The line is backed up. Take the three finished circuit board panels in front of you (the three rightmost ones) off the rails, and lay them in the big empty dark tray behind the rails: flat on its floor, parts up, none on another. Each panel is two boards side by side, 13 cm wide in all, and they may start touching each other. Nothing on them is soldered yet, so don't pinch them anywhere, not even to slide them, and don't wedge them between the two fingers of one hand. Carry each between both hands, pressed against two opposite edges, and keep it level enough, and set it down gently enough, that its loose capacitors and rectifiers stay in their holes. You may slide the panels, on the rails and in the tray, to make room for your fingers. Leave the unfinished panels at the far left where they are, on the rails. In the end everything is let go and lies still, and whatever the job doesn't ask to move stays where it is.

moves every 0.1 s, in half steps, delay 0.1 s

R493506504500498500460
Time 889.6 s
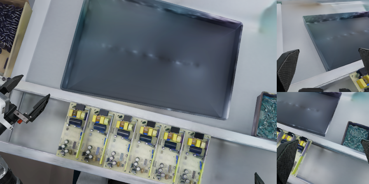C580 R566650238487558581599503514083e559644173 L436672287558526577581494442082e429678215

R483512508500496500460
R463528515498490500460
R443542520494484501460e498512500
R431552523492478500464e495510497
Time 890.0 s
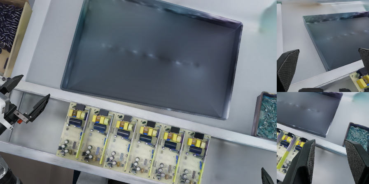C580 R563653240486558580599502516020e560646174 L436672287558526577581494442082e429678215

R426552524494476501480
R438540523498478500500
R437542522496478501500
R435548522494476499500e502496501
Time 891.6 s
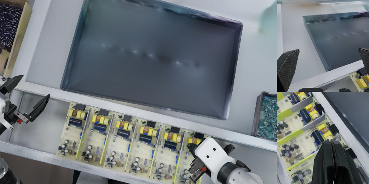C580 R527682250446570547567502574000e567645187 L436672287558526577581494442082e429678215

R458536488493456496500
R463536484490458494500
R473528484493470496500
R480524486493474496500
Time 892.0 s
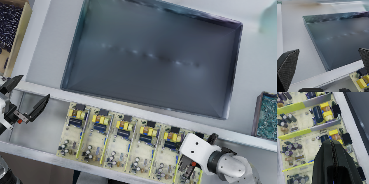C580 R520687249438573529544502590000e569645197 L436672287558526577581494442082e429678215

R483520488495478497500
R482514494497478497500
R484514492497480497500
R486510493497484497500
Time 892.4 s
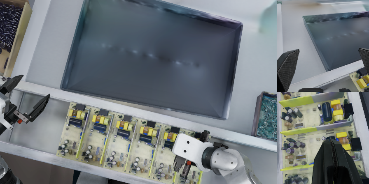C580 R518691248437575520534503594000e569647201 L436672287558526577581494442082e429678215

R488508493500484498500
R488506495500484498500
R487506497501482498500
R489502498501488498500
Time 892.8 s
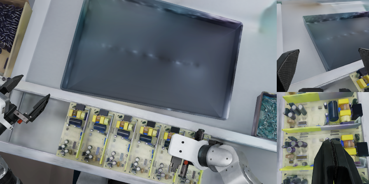C580 R516693247437576514526504597000e569648204 L436672287558526577581494442082e429678215

R493500498502494500500
R496496499
R496494499
R496494501
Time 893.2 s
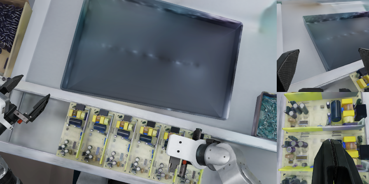C580 R516693247437577512524504597000e569649205 L436672287558526577581494442082e429678215

R496494501
R496494501
R499494502
R499496502
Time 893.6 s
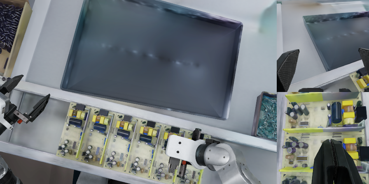C580 R515693247437576513523503597000e569649205 L436672287558526577581494442082e429678215

hold
hold
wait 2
R496514491
R491528482
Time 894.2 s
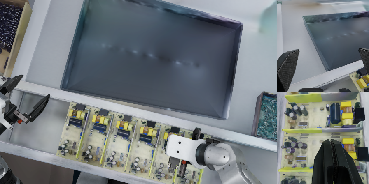C580 R515693247437576513523503597000e569649205 L436672287558526577581494442082e429678215

R487542472
R483548471
R481536482
R482522492
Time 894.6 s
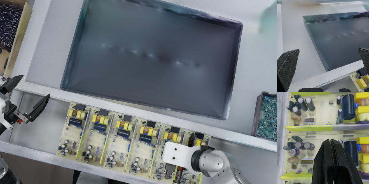C580 R513699243437576513524504597000e568652202 L436672287558526577581494442082e429678215

R477510499
R473508500
R450504506
R430504509 L502500500
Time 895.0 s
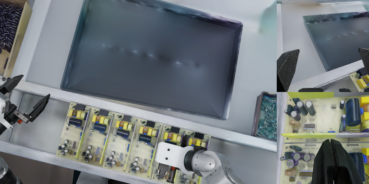C580 R509701244438577513524503597000e566657206 L436672287558526577581494442082e429678215

R439502505
R444506499498498500500 L508500498499506502500e488492495
R437506503 L513502495497512505500e483488496
R420502509501498504500 L517500496497516503500
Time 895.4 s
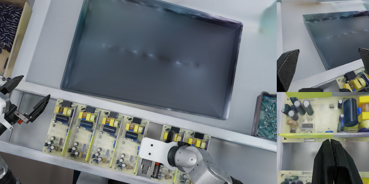C580 R498701247437576515524501597000e559665215 L437673286559529575580494440082e428677215

R417502508 L525500494495522505500
R422506509500500500500 L533502490492528508500
R442506506 L529502491494526508500
R463506501e471506526 L534504488494530508500
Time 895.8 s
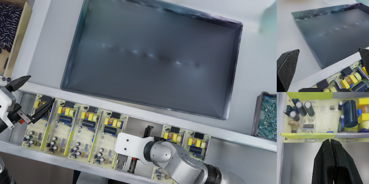C580 R483700250435574516524500597000e549671224 L442673285567534566571495430082e425675215

R479506499e490496517 L541506484492534510500
R484502494 L551506481491542515500e466464512
R488496493 L555506480491542515500e465460515
R502478489499496504500 L557506480491544515500
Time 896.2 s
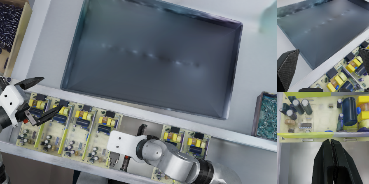C580 R483701251437576517525499597000e547671227 L449675282576544547554496416082e420670218

R514462490501496504500 L559508479493542512500
R530456489501496504500 L560508477496542515500
R544464487 L562510475496542515500
R560476485e575446471 L562510475497538515500e485468532
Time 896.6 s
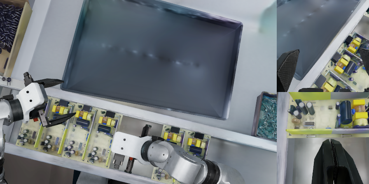C580 R486696250436575517525499597000e550669226 L458676278581552528534496406082e417666222

R568482481500496502500e587432452 L558510476497532515500e487470532
R551486481 L545506481498524509500
R538484480502494508500 L546506478499520506500
R554488485503496503500 L548510476499518506500
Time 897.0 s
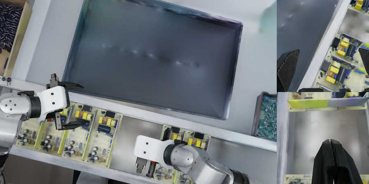C580 R500694247437576515524500597000e563657217 L469679274580559510515497401082e415662228

R568490492 L553510473500520508500
R562488493506496501500 L558514467500520508500
R563488497508496500500 L562520460500520510500
R563490497508498500500 L564522458500520510500
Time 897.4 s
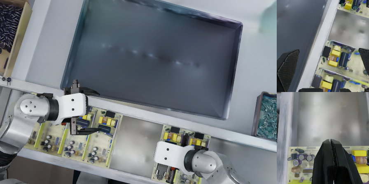C580 R513694244439577515524500597000e569647205 L479681268577563501503498400082e417662233

R562490501510498500500 L565522455500520508500
R563492503512498499500 L565524453500518508500
R566492502512498497500 L566526449498518509500
R543492506510498498500 L541520465500512508500
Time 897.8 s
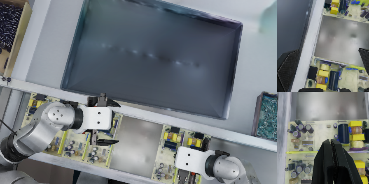C580 R525694241440578517524497597000e570636197 L491684260574567492491499400082e422665240

R547490507512498497500 L539520466500510508500
R556494501510498498500 L545520466502510508500
R567496498509500496500 L555520462502514508500e550510545
R539486515514500499500e484442537 L533518475500508508500e530500530
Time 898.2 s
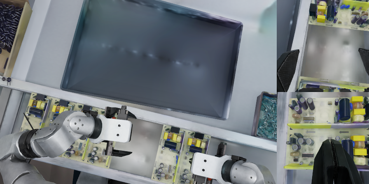C580 R533694239443580517522496597000e568627197 L498687255572569488484500401082e428667246

R532486515515502501500 L525518475498508507500
R533496502509506502500 L526514479499506504500
R543506490 L528510481500506502500
R536504495501504498500 L523508486501504504500
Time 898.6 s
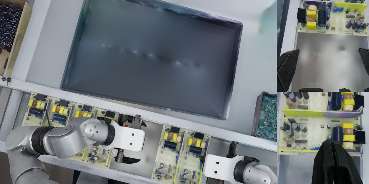C580 R540692241443579522521488597000e566620201 L504690250568571484478499402082e435668250

R532502496 L518506491
R523502494 L514504497502502501500e511488518
R521502495 L510504498e502484518
R521504495500502498500 L513500493500504500500
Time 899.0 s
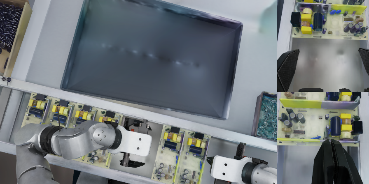C580 R543692240443579523521487597000e566620201 L506691248567573484478499403082e438669252

R524504496501504496500 L517498492
R522504497 L515500494502504500500
R521504495e502504493 L512502497
R516502498 L510498500e507488513
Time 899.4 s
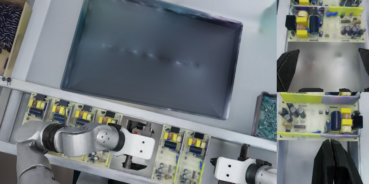C580 R546692241444579525522485596000e566619201 L508692246566573482475499403082e439668253

R511506493 L507498504e501486512
R510508489 L503496503
R509506494 L505496503
R509506494 L505494505
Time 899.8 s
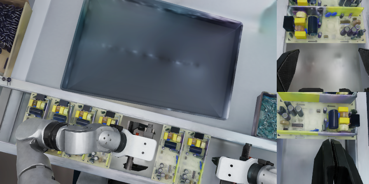C580 R546692240444579525522486596000e566620200 L508693246565573482475499403082e439667254

R507504496 L505494505
R505504497 L503496505
R503502497 L501498504
L501498504
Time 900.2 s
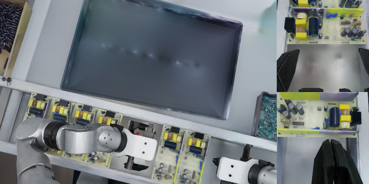C580 R547693240445580524523486596000e566620200 L509692246566573482475499403082e439667255

hold
hold
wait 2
R500512502 L503506489
R501522504 L505512478
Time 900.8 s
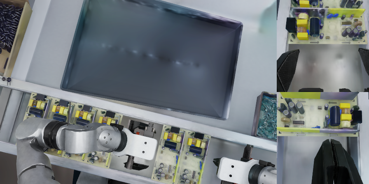C580 R547693240445580524523487596000e567622199 L509692246566573483475500403082e439667254

R501536506 L504526474
R503542505 L501536477e489498497
R503552505 L501550487e478492495
R504560501 L500562492
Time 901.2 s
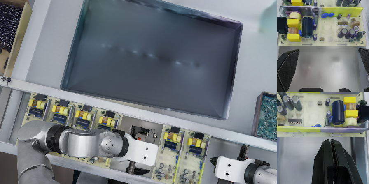C580 R546700241444579525524486596000e569632195 L509697244566574484476500403082e439669253

R504552499 L504554491
R503542495 L503544495
R496520499 L506524492
R488508503 L511514493
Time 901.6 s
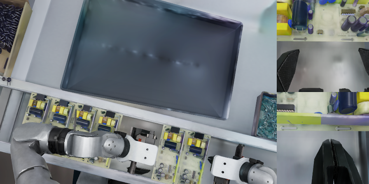C580 R547708240445580524523487596000e569640193 L510705243566573483475500403082e437669252

R483500506 L514506490
R480496509 L513504493
R478492512505498503500 L515496492500504498500
R475488516508498506500 L518488491501504496500
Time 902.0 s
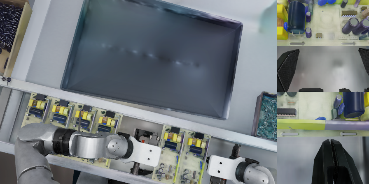C580 R545708240445580523523488597000e569641194 L512705242566573483475500403082e439670252

R477486514508498506500 L518484487498506492500
R472484513508496508500 L519482487498504490500
R472474513509494510500 L518472487498504490500
R472464513509494510500 L518462489500504490500
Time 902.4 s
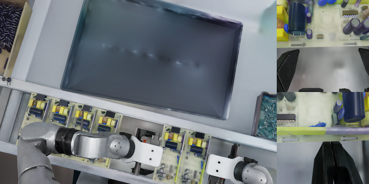C580 R545709241446581524524487596000e569640194 L513706242565574483475500403082e440670252

R473452515509494510500 L518450489500504490500
R473444515509496510500 L518444491500504490500
R473448517509496510500 L517446494500504490500
R474452519509496512500e498482500 L516450496500504490500
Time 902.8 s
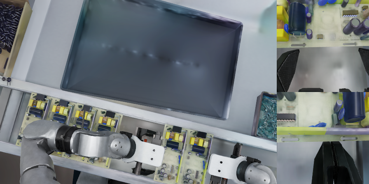C580 R545703241448582523523487596000e569635194 L513700243565574483475500403082e442669254

R472464519509496512500e500498498 L516464496500504490500
R473474515509494512500 L517474492500504490500e504492509
R474480512509494510500 L516480490500504490500e501494506
R474482511509494510500 L515482486497506488500
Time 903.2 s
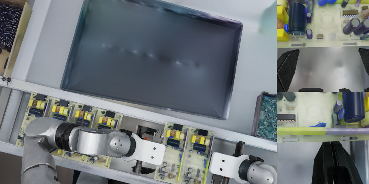C580 R545701242447581525524487596000e569633194 L513697244564575484475500403082e443668255

R476482510509494510500 L517482486497504488500
R476482510509494510500 L518482487497504488500
R476484510507494511500 L518484487498504490500
R475484508506494509500 L516484488498504490500
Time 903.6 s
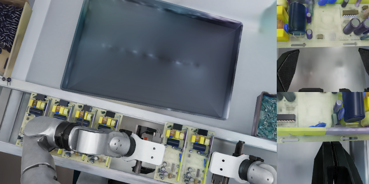C580 R545700242447581525524486596000e569634194 L513697244565575484475501403082e443668255

R477484508506496509500 L516484488498504490500
R477484508506496509500 L515482486497506488500
R477486508507496511500 L516482488497506488500
R477486508507496511500 L516482488497504488500
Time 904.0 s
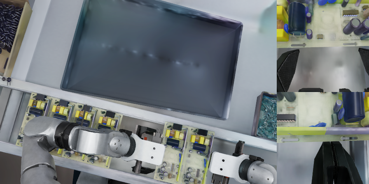C580 R545700242447581524524487596000e569633194 L513697244565574483475500403082e443668255

R477486508508496508500 L517484486498504490500
R477486508508494508500 L518484487498504490500
R477486508508494508500 L518482487500506490500
R475486508506494509500 L516482488498504490500
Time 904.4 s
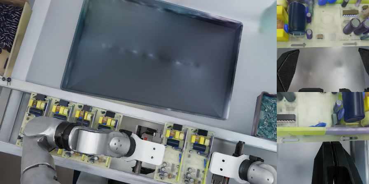C580 R545700242447581524524487596000e569633194 L513698244565575484475500403082e443668255

R478486510508494508500 L516482488497504488500
R477486508508494508500 L516482488497504488500
R477486508506494509500 L516482488498506490500
R477486506506494509500 L518482487498506490500
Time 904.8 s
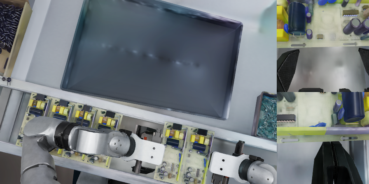C580 R545700242447581525524487596000e569634194 L513698244565575484475500403082e443668255

R477486508506494509500 L518482487498506490500
R477486506506494509500 L517484486497504488500
R477486508506494509500 L517482486497504488500
R477486516508496508500 L517480496500506490500
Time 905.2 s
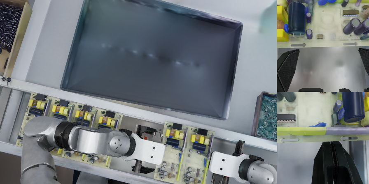C580 R545700242447581525524487596000e569634194 L513698244565575484475500403082e443667256

R478484526508496506500 L518478506500506492500
R478482545510496506500 L519476526501508494500
R477480559509496504500 L522476538501508494500
R477480574509496502500 L525474553503510495500
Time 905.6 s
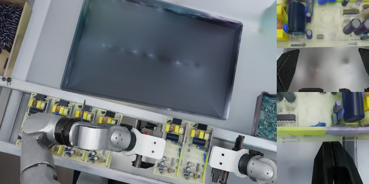C580 R545699247447581526524485596000e569637196 L513697249562577485475501403082e443665258

R480482577508496498500 L529472559503510495500
R478488553506496501500 L529472534502512491500
R478490553504496501500 L531472536502512489500
R476490563506494501500 L534472545504514491500
